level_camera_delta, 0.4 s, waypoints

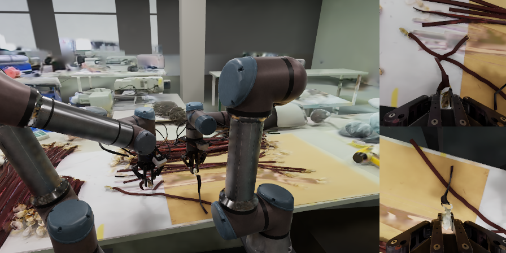R 21 585 1001, 0 100 -1, -88 -1 -48, 21. L -171 573 879, 0 100 0, 95 0 30, 21. Camera 705, 0 34 94, 100 0 0

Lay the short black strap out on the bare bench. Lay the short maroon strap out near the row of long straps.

R551385451501519500479 L509370573500481500479
